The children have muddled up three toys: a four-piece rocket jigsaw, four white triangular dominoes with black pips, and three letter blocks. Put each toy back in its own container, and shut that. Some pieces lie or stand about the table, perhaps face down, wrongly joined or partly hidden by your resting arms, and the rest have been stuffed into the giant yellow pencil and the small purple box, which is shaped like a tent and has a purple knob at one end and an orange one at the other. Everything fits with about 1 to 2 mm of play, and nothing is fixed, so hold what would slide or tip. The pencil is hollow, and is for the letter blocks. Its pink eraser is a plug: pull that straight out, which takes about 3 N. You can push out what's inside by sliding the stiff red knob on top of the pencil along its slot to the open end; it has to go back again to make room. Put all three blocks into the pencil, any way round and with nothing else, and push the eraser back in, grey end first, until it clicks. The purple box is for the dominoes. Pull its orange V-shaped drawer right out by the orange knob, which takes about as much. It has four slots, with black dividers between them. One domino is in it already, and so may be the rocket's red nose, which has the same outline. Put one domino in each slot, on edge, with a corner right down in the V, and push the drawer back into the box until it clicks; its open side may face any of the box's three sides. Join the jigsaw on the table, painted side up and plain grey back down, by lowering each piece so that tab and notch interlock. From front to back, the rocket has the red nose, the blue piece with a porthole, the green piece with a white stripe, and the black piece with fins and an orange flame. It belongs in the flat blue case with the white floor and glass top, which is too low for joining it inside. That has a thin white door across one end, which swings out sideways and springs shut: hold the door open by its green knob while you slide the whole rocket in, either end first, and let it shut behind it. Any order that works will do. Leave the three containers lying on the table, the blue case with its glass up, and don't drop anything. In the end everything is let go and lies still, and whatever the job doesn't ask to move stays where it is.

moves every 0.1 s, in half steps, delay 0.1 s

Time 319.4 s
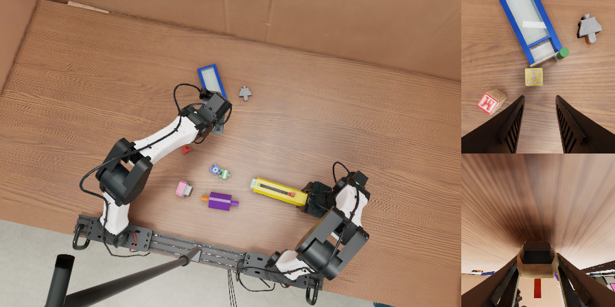C576 R557786284451586514469498405050 L484781346507592537599498485044

L486496517507494501500
L483498514506494503500
L483498511504494501500
L484498510
L487500504
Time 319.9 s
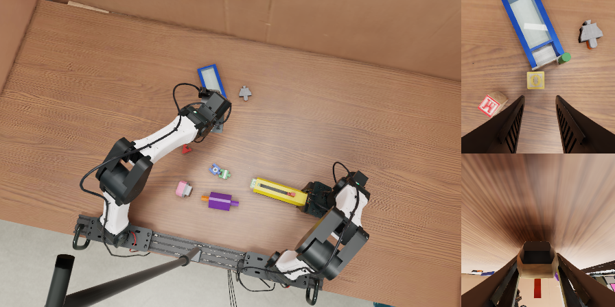C576 R557786284451586514469498405050 L484780348507591540599498488044

L492502500
L496502496
L499500496
hold
hold
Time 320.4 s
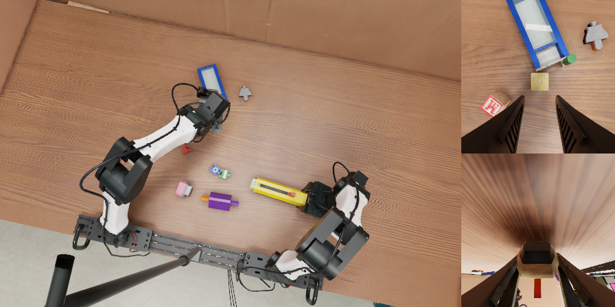C576 R557786284451586514469498405050 L482781349505591540599499489044

L500496500
hold
L500496500
L501496501
L501494501
L501494501
L501494501
L501494501
L501496501
L501496501
L501496501
L503496500
L503496500
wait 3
L503512506500502500509
L503526511500502500509
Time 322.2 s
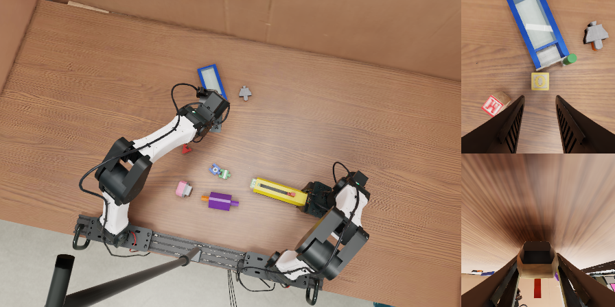C576 R557786284451586514469498405050 L482781349506591541599499489047

L503540514500502500505
L499556513
L496570507493502507500
L491580503490504510500
L493568499490504510500
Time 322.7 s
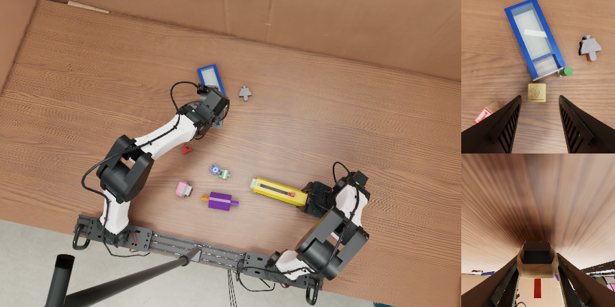C576 R557786284451586514469498405050 L484782353509589545599495490053

L493552496491504508500
L496542493493504507500
L496538493491504506500
L496538493491504506500
L496540493491504506500
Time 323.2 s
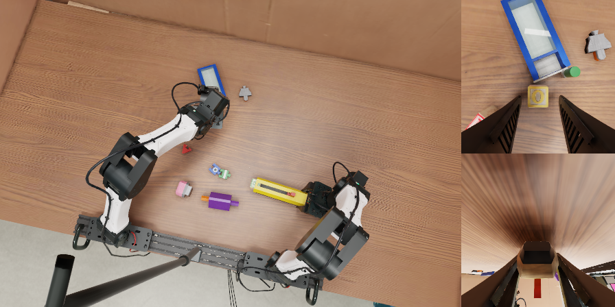C576 R557786284451586514469498405050 L484785354508589544599496489053

L496534493494502506500
L499520496
L501506499
hold
hold
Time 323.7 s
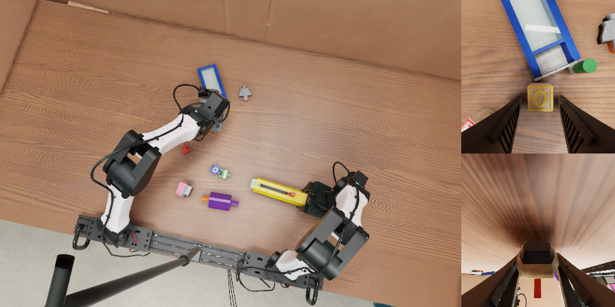C576 R557786284451586514469498405050 L483790353506591541599499489053

L500500500500500500469
L500500500500500500469
L501480499500500500485
L500462497500500500494
L511452480497518503494
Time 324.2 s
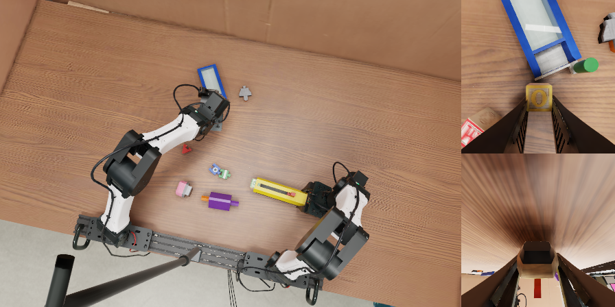C576 R557786284451586514469498405050 L483790352505591541599499489029

L526444463496536501494
L540446444496560501504
L554450424496580499500
L556464406493592501500
L553474400493598501500
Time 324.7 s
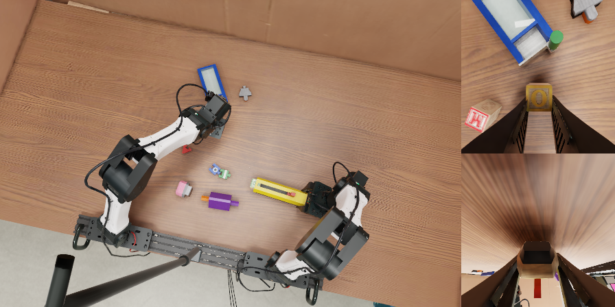C576 R557786284451586514469498405050 L485786344512594533592502462029

L551476401494600500500
L550474400494600497500
L553472400497600494500
L551472396497602491500
L549474393500602489500
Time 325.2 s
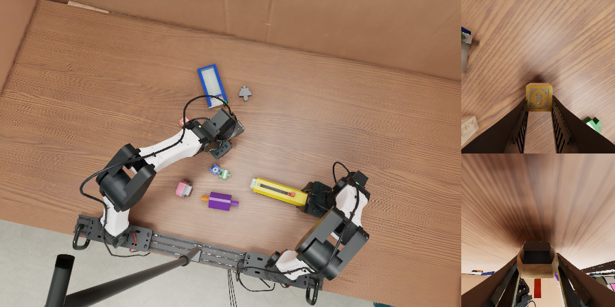C576 R557786284451586514469498405050 L492787326524596515555500416029

L549474393500602486500
L549472393502600482500
L551470396503600477500
L547476403503590477500
L546480413503580477500
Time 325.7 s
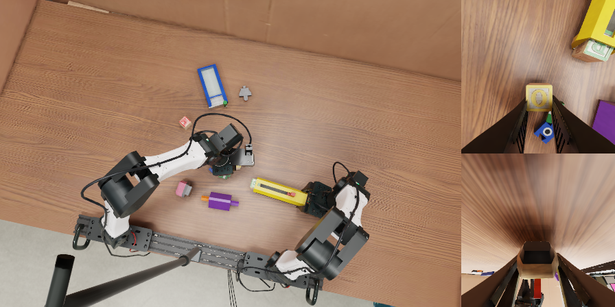C576 R557786284451586514469498405050 L499787309533594496497497400029

L539494434502554482500
L533510451499532487500
L517512466496516493500
L504512473493508499500
L499506479494504500500
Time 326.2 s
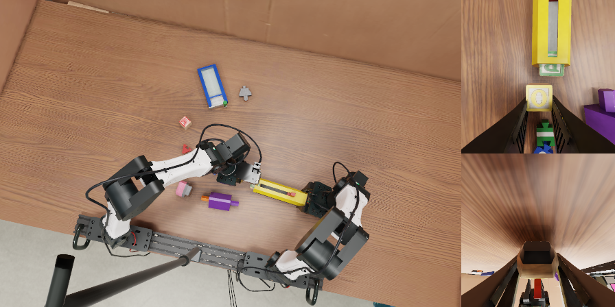C576 R557786284451586514469498405050 L506788302539591489470501405029

L500500480496504499500
L500500480494504500500
L500500480494504500500
L502500484496504499500
L500500489
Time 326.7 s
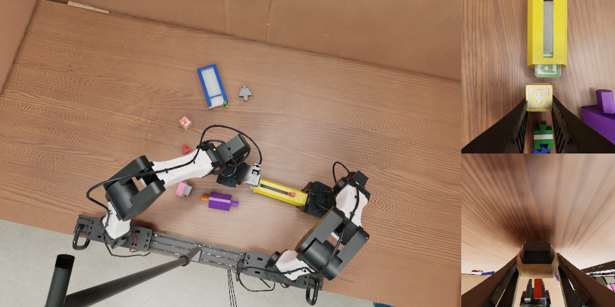C576 R557786284451586514469498405050 L506789300539591487469500405029

L499500493
hold
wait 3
L509496497
L517496492
L524498490
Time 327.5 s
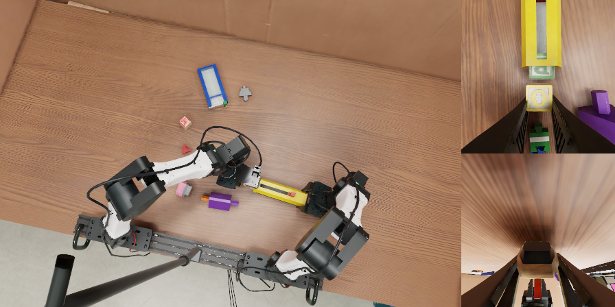C576 R557786284451586514469498405050 L506789298539591485467499406029

L528498492
L524496502
L518494510501494499500
L515494516503494497500
L515494516503494497500
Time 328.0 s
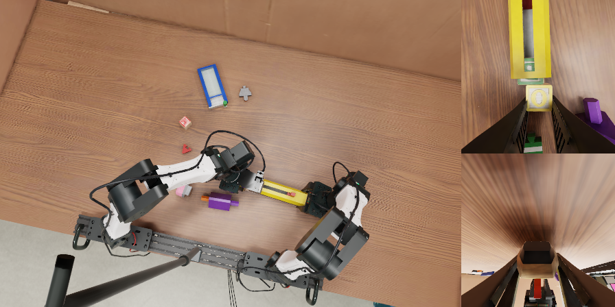C576 R557786284451586514469498405050 L508789295538591484465498406029

L514494514503494497500
L514494514503494497500
L511494514
L508496511
L503500509
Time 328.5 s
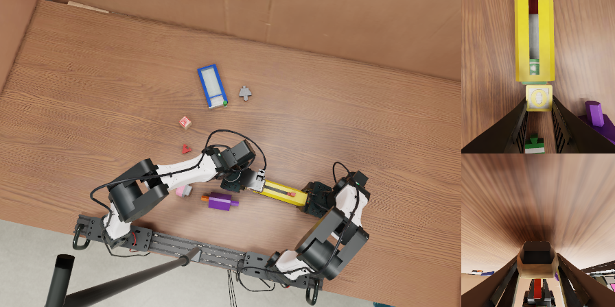C576 R557786284451586514469498405050 L509789296539591485467498406029

L500500506
L499500504
hold
hold
hold
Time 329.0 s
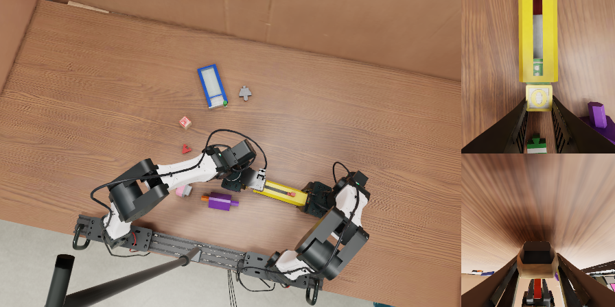C576 R557786284451586514469498405050 L510789297539591486468499405029

hold
L506500497
L513500493
L518502493
L520502489
L523500486
L528496480
L527494482
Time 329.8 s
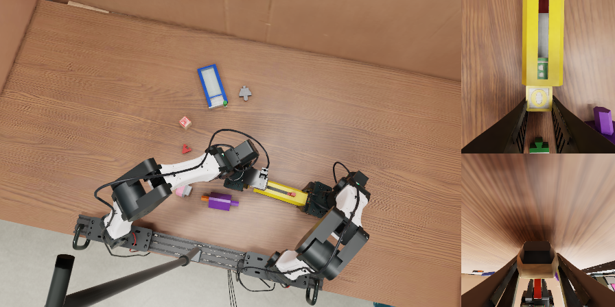C576 R558786284452586514469498405050 L511789298538592488470500405029

R496500499 L524492482497506497500
R496500499 L523492480496506496500
R494500500 L523492480497506494500
R494500500 L521494479497506494500
R494500500 L521494479497506494500
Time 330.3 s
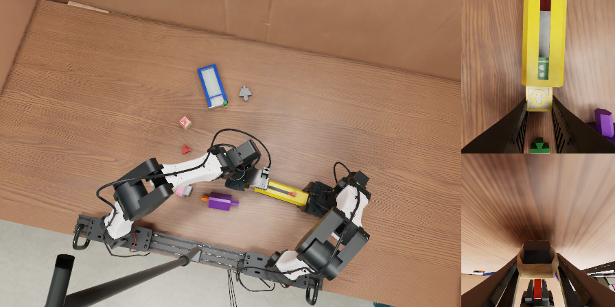C576 R558786284452586515468498405050 L512789298536592488471499404029

R496500499 L521492479497506494500
L521494479497506494500
L521492479497508494500
L521492479497508494500
L521492479497508494500
L513492485497506491500
L506492492497506491500
L497492491497506491500
L490494493497506491500
L483494494497506494500
L476494496499506496500
L482492490497506497500
L486494486
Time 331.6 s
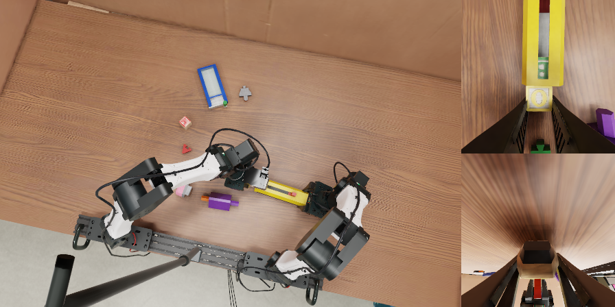C576 R558786284452586515468498405050 L512790298539591487469499405029

L486494486
L486494486
L486492486
L486492486
L485494487
L489494489
L493494493
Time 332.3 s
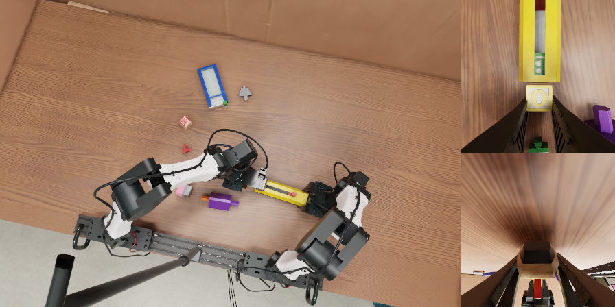C576 R558786284452586515469499405050 L510790297539591486468499405029

L499492496
L500494497
L501494499
hold
hold
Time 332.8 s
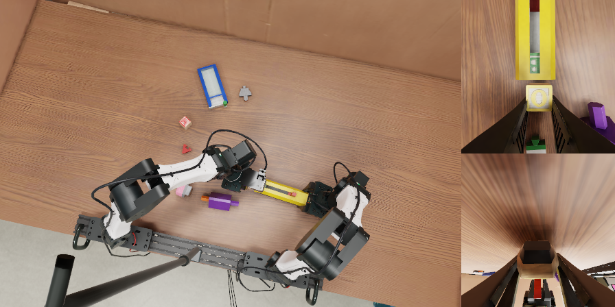C576 R558786284452586515469499405050 L510789296539591485467499405029

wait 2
L501500507
L501498513500498503500
L503498514
L508496517
L514494517
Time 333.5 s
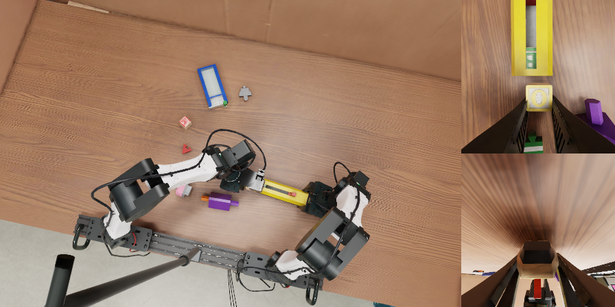C576 R558786284452586515469499405050 L508789296537592484468496405029

L513496516
L513496516
L508498511
L504504507
L500508503
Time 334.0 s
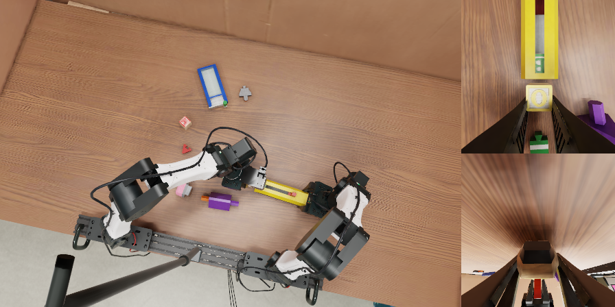C576 R558786284452586515469499405050 L510787298539591485468498405029

L499510501
L497512500
L497510500
L497508500
hold
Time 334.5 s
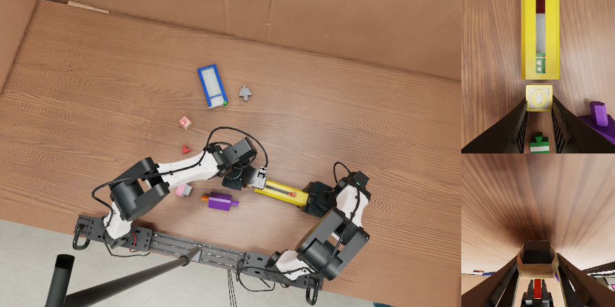C576 R558786284452586515469499405050 L510788298538591485468498405029

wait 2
L503502497
L506502494501500499500
L506502494
L504500493
L501502493
L500502494
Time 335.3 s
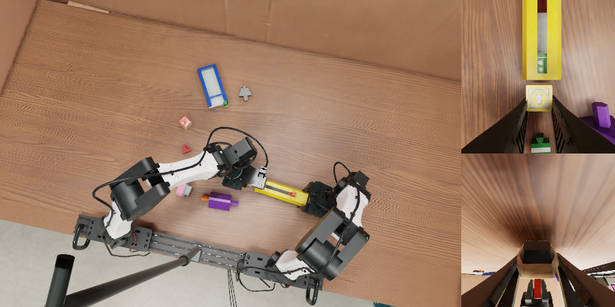C576 R558786284452586515469499405050 L510788298539591486468499405029

L500502494
L500502494
L499502493
L499502493
L499502493
L499504493
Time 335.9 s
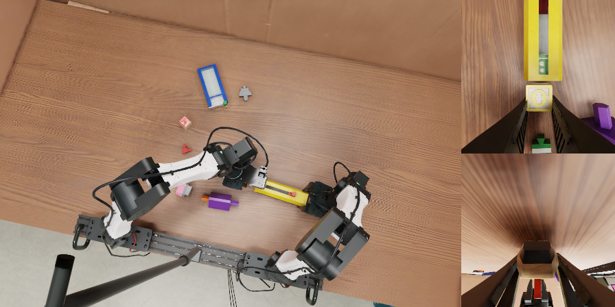C576 R558786284452586515469499405050 L511788298539591486468499405029

L497502494
L497502497
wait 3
L501498499
L501498496
L509498494
L516498493
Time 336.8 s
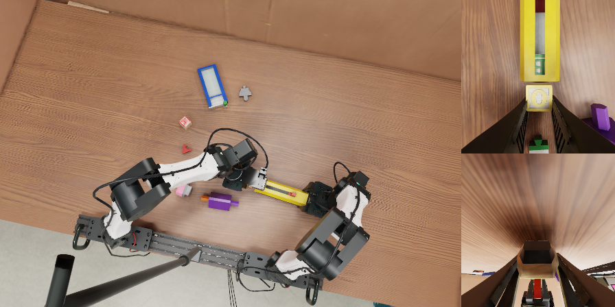C576 R558786284452586515469499405050 L511789297539591486468499405029

L521498493
L527498496
L533496499
L540492495
L538492493
